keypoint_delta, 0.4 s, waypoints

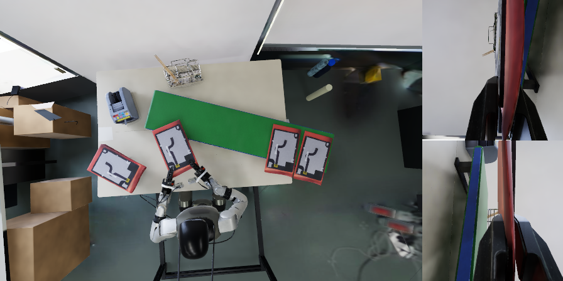R -112 1064 -58, -71 -1 71, 1 -100 -1, 7. L -213 1063 -96, 22 1 97, 0 100 -1, 8. Camera 1199, 0 100 6, 100 0 0

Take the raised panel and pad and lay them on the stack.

R528501479499532500500468500 L471499487500491501500506500
